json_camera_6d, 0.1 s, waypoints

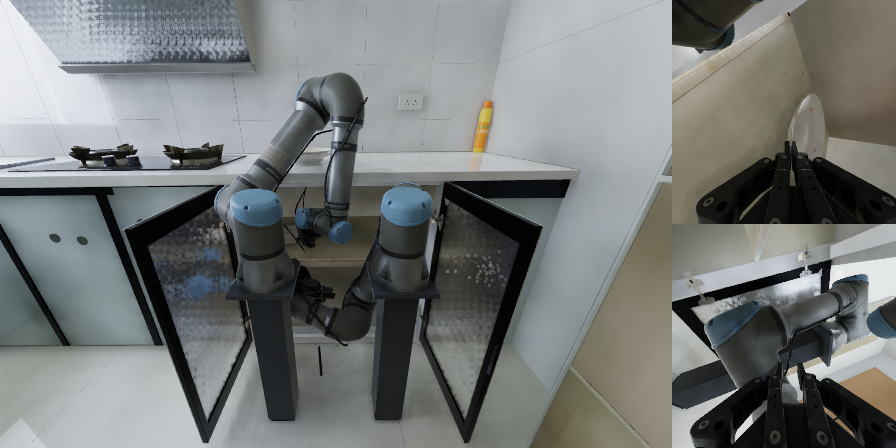R -21 248 869, 89 -3 -46, -30 -79 -53, 26. L -173 71 1126, -63 35 70, -39 -91 10, 4. Camera 146, -1 -93 -38
{"right": {"position": [-0.021, 0.248, 0.869], "rotation": [0.343, -0.611, 0.713, -0.301, -0.791, -0.533], "gripper": 0.026}, "left": {"position": [-0.173, 0.071, 1.126], "rotation": [-0.671, 0.211, -0.710, -0.393, -0.914, 0.099], "gripper": 0.004}}

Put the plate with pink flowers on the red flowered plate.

{"right": {"position": [-0.021, 0.248, 0.869], "rotation": [0.344, -0.610, 0.714, -0.297, -0.792, -0.534], "gripper": 0.026}, "left": {"position": [-0.172, 0.056, 1.112], "rotation": [-0.673, 0.220, -0.706, -0.398, -0.912, 0.096], "gripper": 0.000}}
